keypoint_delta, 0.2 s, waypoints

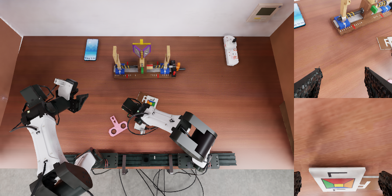R 1 880 215, 12 93 36, -95 -1 32, 88. L -293 694 251, 43 64 64, 87 -10 -48, 51. Camera 903, 0 95 31, 100 0 0

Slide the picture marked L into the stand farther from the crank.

R503504503504502495496503497 L500500500504500498496501502
